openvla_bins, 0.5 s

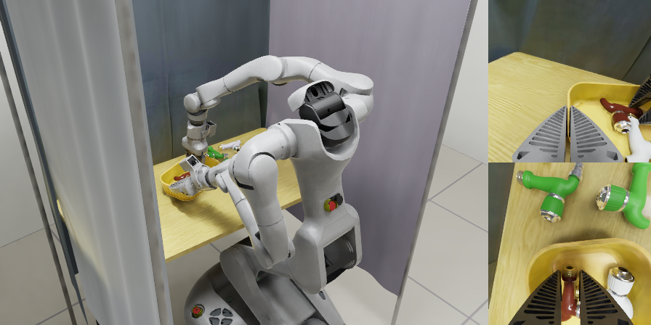R -201 34 2102, -10 78 61, 76 45 -46, 33. L -268 94 1942, -65 18 74, 57 -53 63, 4. Camera 1235, 0 -83 -56

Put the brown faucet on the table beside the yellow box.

128 128 128 127 127 127 0 128 128 128 128 128 128 0
